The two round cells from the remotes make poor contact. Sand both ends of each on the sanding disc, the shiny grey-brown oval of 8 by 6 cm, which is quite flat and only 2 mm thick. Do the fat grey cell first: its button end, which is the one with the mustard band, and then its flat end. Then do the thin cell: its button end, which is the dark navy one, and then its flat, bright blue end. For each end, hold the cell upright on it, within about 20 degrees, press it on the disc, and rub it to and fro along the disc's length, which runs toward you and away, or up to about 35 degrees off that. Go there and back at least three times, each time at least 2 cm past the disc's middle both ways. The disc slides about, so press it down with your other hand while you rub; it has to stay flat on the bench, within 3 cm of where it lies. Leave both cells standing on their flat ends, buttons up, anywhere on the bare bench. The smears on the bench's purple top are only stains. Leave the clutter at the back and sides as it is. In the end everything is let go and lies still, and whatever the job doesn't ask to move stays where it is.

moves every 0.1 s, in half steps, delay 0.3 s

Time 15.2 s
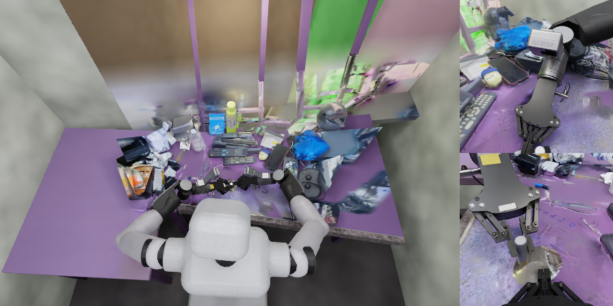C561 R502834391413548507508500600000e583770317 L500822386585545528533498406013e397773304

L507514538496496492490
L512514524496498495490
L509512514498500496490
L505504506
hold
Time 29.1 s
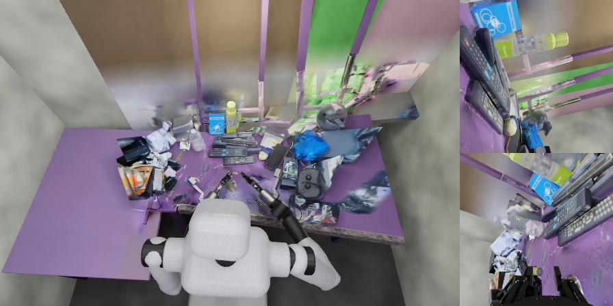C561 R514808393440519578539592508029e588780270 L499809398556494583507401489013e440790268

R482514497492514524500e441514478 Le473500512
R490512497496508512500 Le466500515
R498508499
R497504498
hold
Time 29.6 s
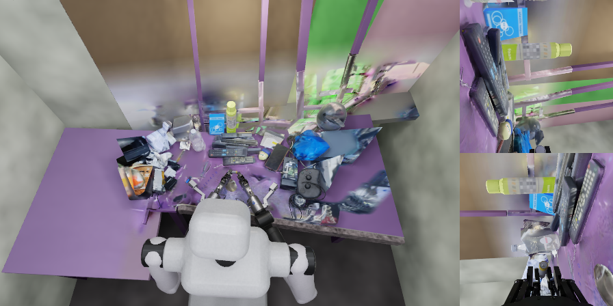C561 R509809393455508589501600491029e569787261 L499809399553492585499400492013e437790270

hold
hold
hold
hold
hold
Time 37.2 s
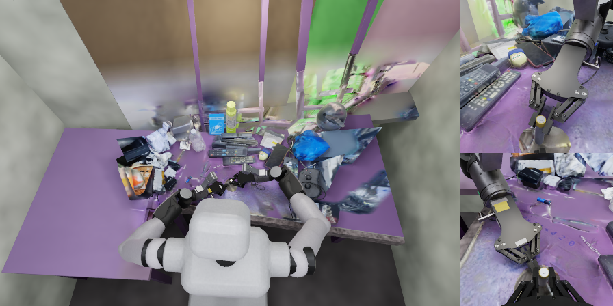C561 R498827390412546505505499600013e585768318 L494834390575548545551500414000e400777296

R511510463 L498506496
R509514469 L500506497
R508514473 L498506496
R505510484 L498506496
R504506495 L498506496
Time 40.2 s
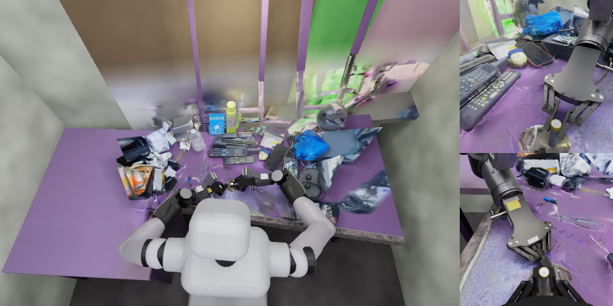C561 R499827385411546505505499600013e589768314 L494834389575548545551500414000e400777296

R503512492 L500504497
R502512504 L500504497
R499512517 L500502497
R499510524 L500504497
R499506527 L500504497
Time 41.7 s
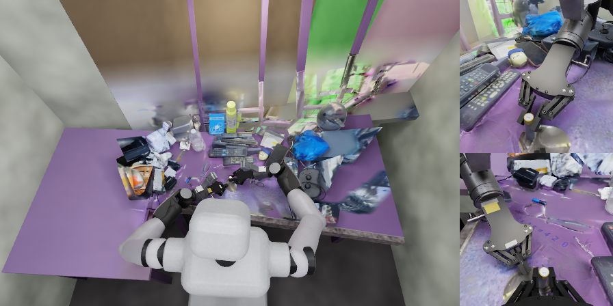C561 R497827396412547504504500600013e581767323 L494834389575548545551500414000e400777296

R510514467
R511514463 L500502497
R510514460 L500502497
R510518460
R510520460
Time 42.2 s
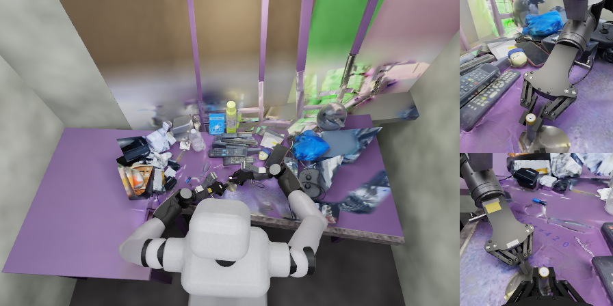C561 R497827394411546505505499600013e582767321 L494834389575548545551500414000e400777296

R512520458
R511520456
R511520456
R510518460
R511516463
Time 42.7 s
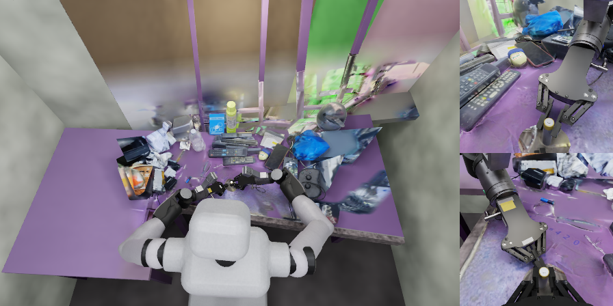C561 R498827388411546506505498600013e588768316 L494834389575548545551500414000e400777296

R507510478
R503506492
R501506508
R498508519
R498508526
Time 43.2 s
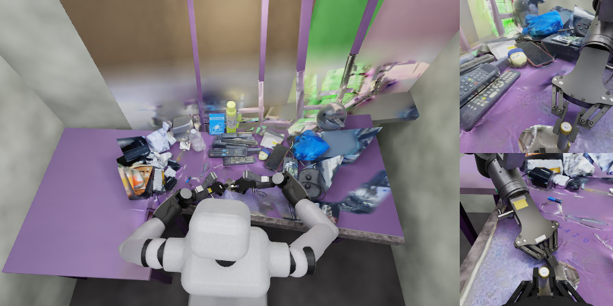C561 R499827383411546505505499600013e591767313 L494834389575548545551500414000e400777296

R497506528
R498506529
R497506528
R497504528
R497502528
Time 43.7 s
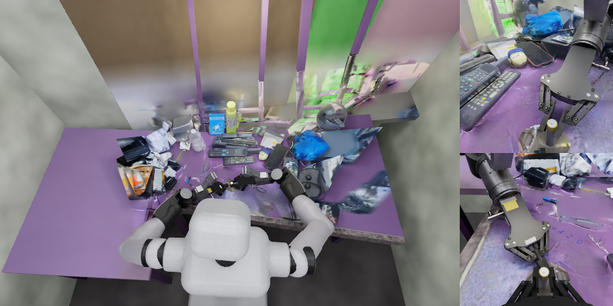C561 R498827388412546504504500600013e587767317 L494834389575548545551500414000e400777296

R497506528
R497508523
R498510519
R502514504
R503514492
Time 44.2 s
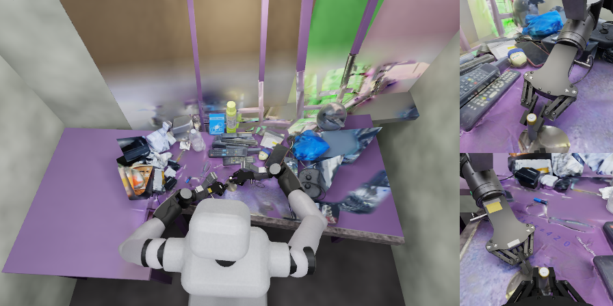C561 R497827395412547504504500600013e582767322 L494834389575548545551500414000e400777296

R507514478
R510512467
R512512461
R512516461
R510514460
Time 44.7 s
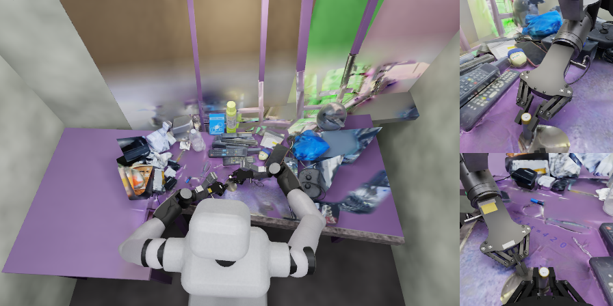C561 R497827395411546505505499600013e581767322 L494834389575548545551500414000e400777296

R510514460
R510514460
R509516462
R509516462
R507516470
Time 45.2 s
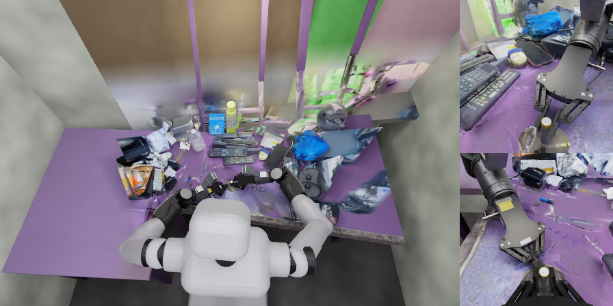C561 R498827388411546505505499600013e587767317 L494834389575548545551500414000e400777296

R509520472
R509518469
R508482473 L498474499
R506446482 L498448499
R502452494 L501454506
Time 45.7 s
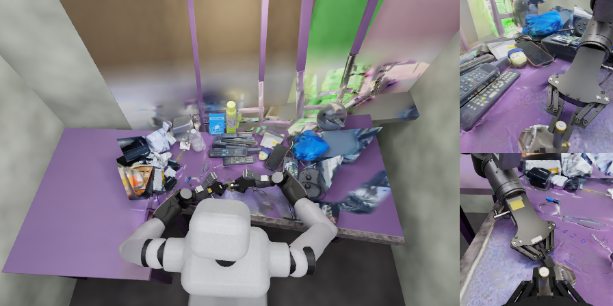C561 R499827384411546505505499600013e591767313 L494834389575548545551500414000e399777296

R502482501 L503476510
R501506498 L501492508
R501508498 L501492508
R500500500 L500500500500500500500
R500500500 L500500500
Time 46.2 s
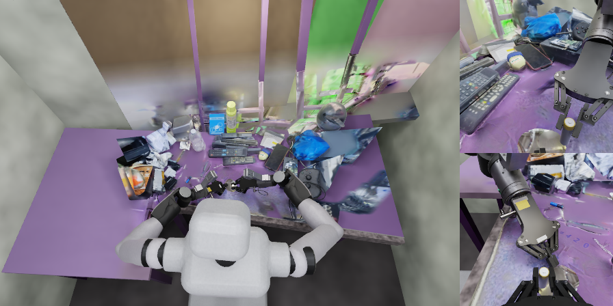C561 R500821381412547504505500600013e595765311 L493829388575550544551499414000e397775295

L500496503
L501492506
L501492506
L501492506
L501492506
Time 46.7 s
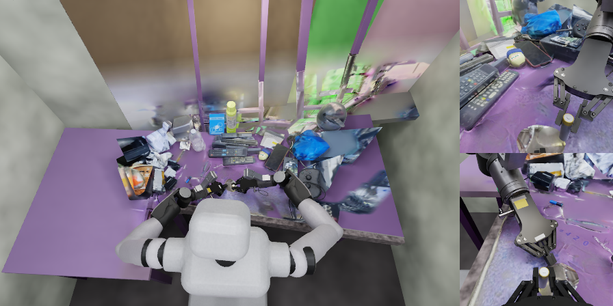C561 R500822381412548504505501600013e595765311 L493831387574551544551499414000e397775295

L501494506
L502494504
L500496503
hold
hold
hold
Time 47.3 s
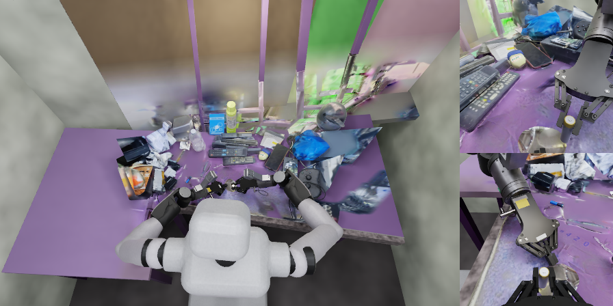C561 R500821381412547504505501600013e595765311 L493830388575550544551499414000e397775296

R497498510501506498490 L494498501505504506500
R494496521501512498490 L488496503510508513500
R491494541500526497490 L475490506524520528500
R487496560498538496490 L463486509536530542500
R481502574498544499490 L451480515544540551518
R475510582500550500490 L446478514546548555518
R476522575500546503490 L442476516545552557514
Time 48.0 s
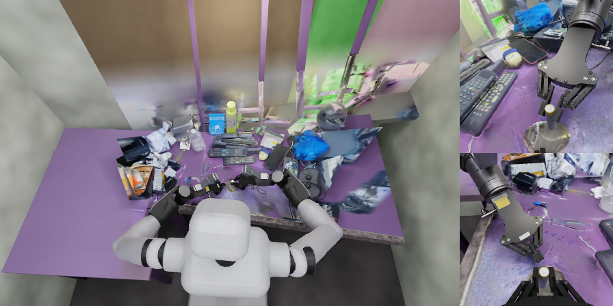C561 R499820389415549517520500598013e594766310 L489829389571556543540518410000e394771298

R476528562502540504490 L442478516542554557500
R486534542499528502490 L443480519540558556500
R487528520499516502490 L443484519539560555500e486464525
R497520510500508500490 L440490520534560554500e493472522
R497516500 L441496518531562551500
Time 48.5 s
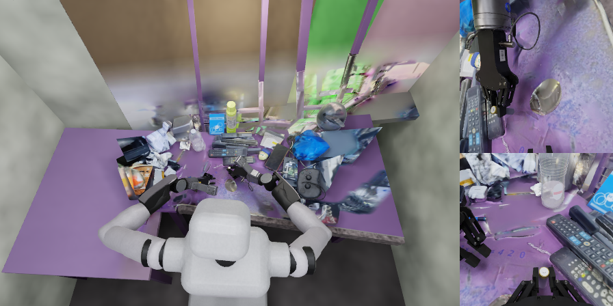C561 R495824409428548551557499582013e586773310 L475825392557572539476559423018e385758307

R501512498 L441500521527566551500
R500508497 L440506520524566551500
R500506497 L441508521521570549500
R500504497 L447512517518572546500
R500504497 L447512520514570544500
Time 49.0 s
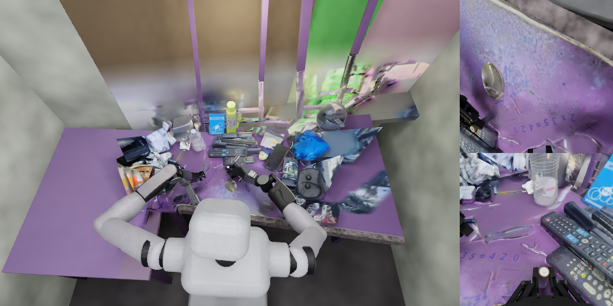C561 R494827412431547554561499579013e582775310 L459824396539586532415547476018e383750314

R500504497e495506494 L451516515508570542500
R500504497e495506494 L462514514506556532500
R500504497 L473512509503542522500
R501504498 L485510503500524513500
R501502498 L494506501499508504500
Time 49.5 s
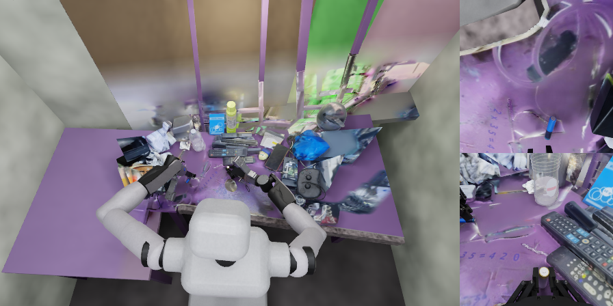C561 R494827412431547554561499579013e582776310 L444828400520595526410508542018e386745322

Le500484510
Le500486507
L496500502
hold
hold
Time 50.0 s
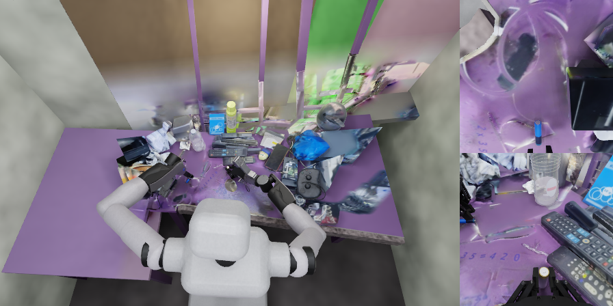C561 R494827412431547554561499579013e582776310 L442830401516596523417501556018e387742326

hold
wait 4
R501502498500500500521
R501502498500500500521 L501500498
R501498498499500502516 L502506497
R503490502 L504514495
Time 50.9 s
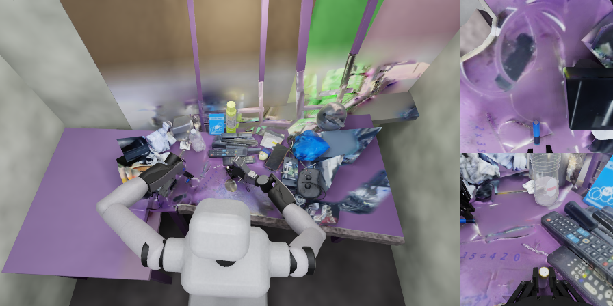C561 R494828411431548554561499579015e582776309 L441830401516596524417500556018e387741326

R514480495 L504524495e504492508
R522472484 L502530497e506492512
R527470481 L499520502
R527470481 L502512501
R518478489 L504504501500498500482
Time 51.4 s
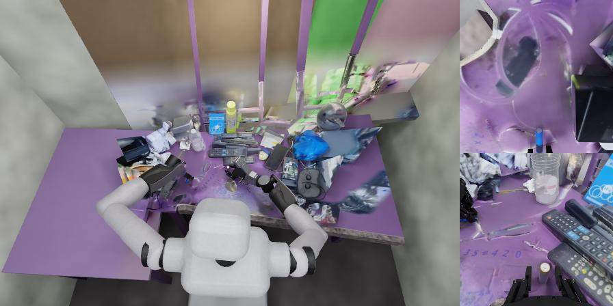C561 R495826410431548554561500579033e584775308 L442834400516596523417501555018e387741327

R508488496 L504504498500500500482
R501494498 L504502498500500500491e502490507
R500496500 L504500498500500500491e502490507
R500496503 L501500498499502502491
R500494503
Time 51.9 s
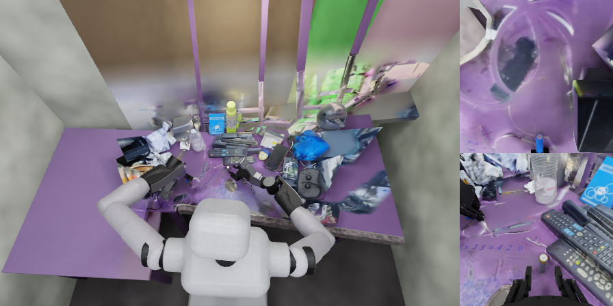C561 R500822406431548554561500579033e589774305 L441836400516596524416500554009e388741327

R500494503 L504500498
R499496502
hold
hold
R500494493501492498500 L500496500
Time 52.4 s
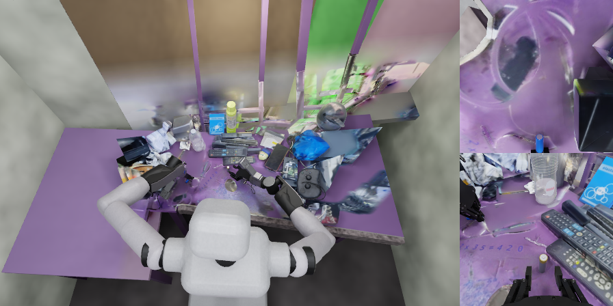C561 R500822406431548554561500579033e589774304 L441836400515596524416500555009e388740328

R501492486500484497500 L502492501
R505484474499464494500 L507486500499492494491
R507478460498448493500 L513480502500484487491
R517472465499446494490 L528482499497466475491
R514472465501446496490 L541484496493448462491
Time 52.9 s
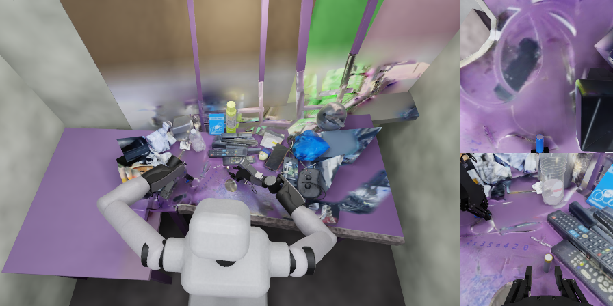C561 R499821403425549546552500585033e591772306 L442835400516596523416501554009e388740328

R511482478501462498493 L553484493485438453491
R504486491502478501500 L557484491480432447491
R499496494500488500500 L560482493476434446491
L557486488470436447491
L559486492466438446491
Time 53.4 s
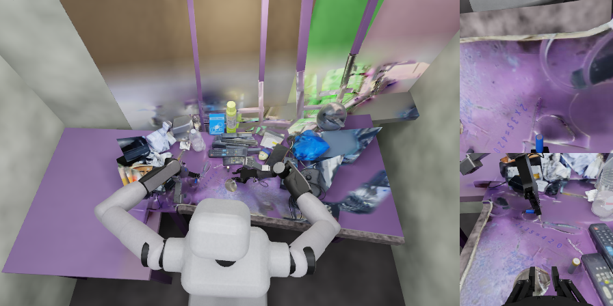C561 R501815393414551510511500599023e592764315 L454830399536589526407534513009e385743323

L558490489460442444491
L560494490455446443491
L562496492452448444491
L562498492450452444491
L563500490445456443491
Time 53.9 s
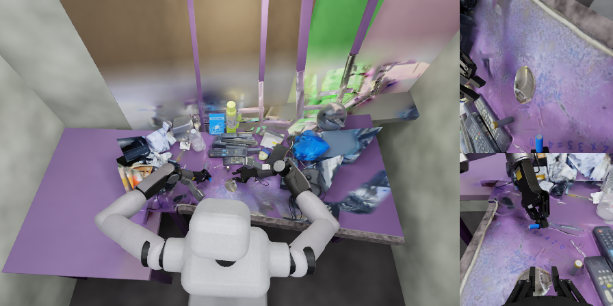C561 R501814393414551507508500600023e592763317 L472825396564571529447568448009e385750317

L562504492440462444491e536560482
L562504492438466443491e545566481
L556504492443472449491
L549506492447478457491
L532504497465486471491
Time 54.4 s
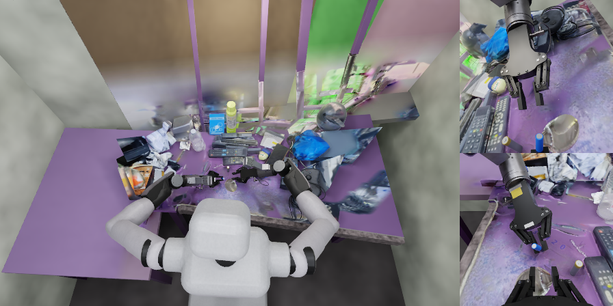C561 R501814393414551507508500600023e592763317 L489823394584546528509539409009e391762313

L520504497478494483491
L506502502490496493491
hold
hold
hold
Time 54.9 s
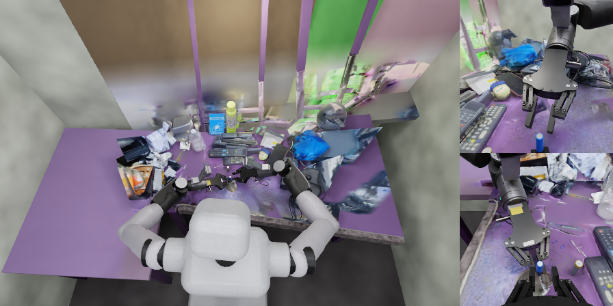C561 R501815393414551507508500600023e591763317 L499823392592529527529500404009e399771311

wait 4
R496504499
R491506498
R482510497
R477514497497502500500
R481514495
R487512498
R496508499500500500477
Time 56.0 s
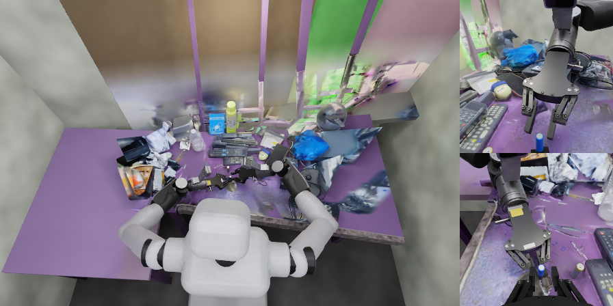C561 R499816393414551507508500600023e590764318 L499823393591529528529500404009e399771311

R498504499500500500477
R500504500500500500489
R500504500499500502491
R501504498500502500491
R503502500498502499491
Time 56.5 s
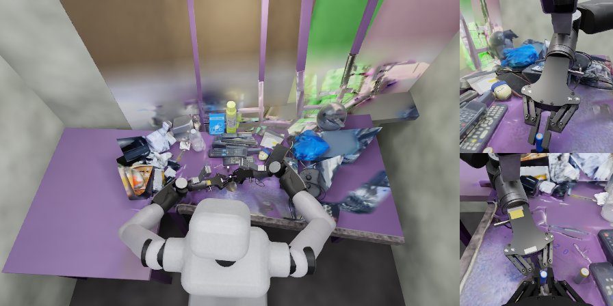C561 R496817392414550507508500600009e589765318 L499823393591529528530500404009e399771311

hold
hold
hold
hold
L500500500498500499515
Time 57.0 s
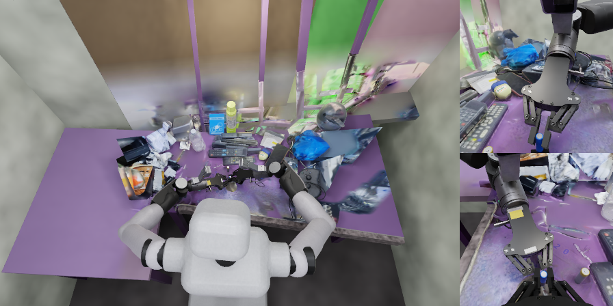C561 R496817392414550507508501600009e589765318 L499823393591529528530500404009e399771311

L500500500498500499515
L500500500500500500512
hold
hold
hold
hold
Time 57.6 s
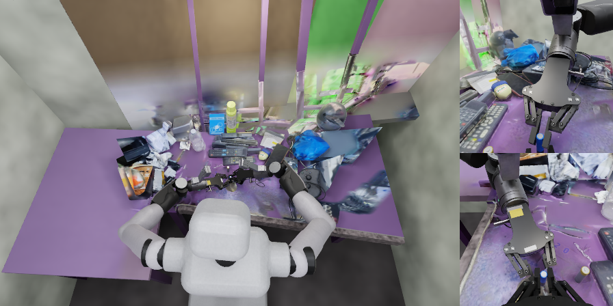C561 R497818392414551507509501600009e589765318 L499823393591529528530499404023e399771311

L498500499
L496498499
L484494495
L473492492
L469500491498496503500
L469506491498494506500
R499506504499498502491 L472522491495486514500
R500514507496498502491 L476534489490478520500
R498526516492498504491 L497536480490476520476
